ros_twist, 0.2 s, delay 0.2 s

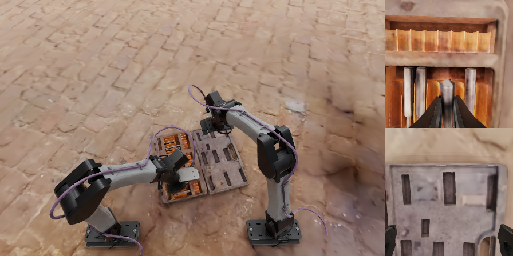R 425 -108 113, 32 6 -95, 23 -97 1, 90. L 179 46 52, 6 -33 -94, -97 -25 3, 10. Camera -121 0 933, 56 0 -83, -1 -100 0

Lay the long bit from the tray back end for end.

right_twist: {linear: {x: 0.000, y: 0.000, z: 0.000}, angular: {x: 0.00, y: 0.00, z: 0.00}}
right_gripper: {position: 0.090}
left_twist: {linear: {x: 0.001, y: 0.002, z: 0.001}, angular: {x: 0.00, y: 0.00, z: 0.02}}
left_gripper: {position: 0.000}
